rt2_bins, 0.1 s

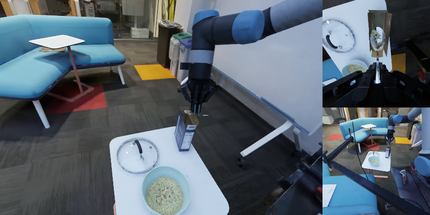R 523 265 228, -32 13 -94, -38 -93 0, 7. Camera 228 639 543, 65 -49 -59, -53 -84 11

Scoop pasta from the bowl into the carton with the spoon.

0 131 126 126 134 142 127 254
